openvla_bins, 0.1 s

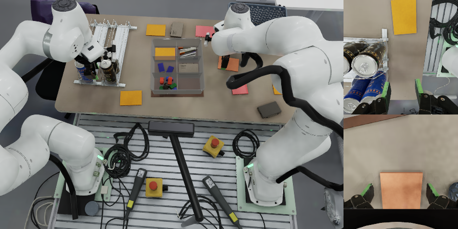R 260 -264 1290, 0 42 91, 18 -89 41, 88. L -311 -170 1054, -1 41 91, 5 91 -41, 46. Camera 1082, 1 -41 -91

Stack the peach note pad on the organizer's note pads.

128 129 131 128 128 128 255 128 128 128 128 128 128 133
